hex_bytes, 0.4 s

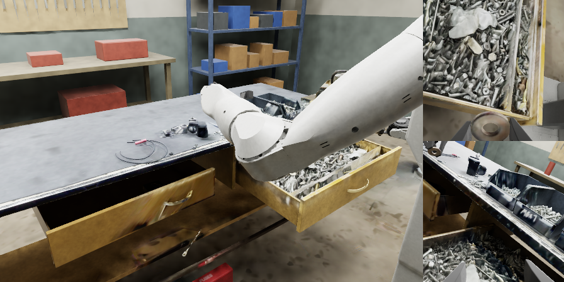R 488 420 1131, -98 1 17, 16 -36 92, 43. L 156 404 1034, 70 65 30, 64 -39 -66, 28. Camera 479, 0 40 92, 100 0 0

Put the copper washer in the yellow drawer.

8527988F4A1297267786C94095EA386B1A38789C1D
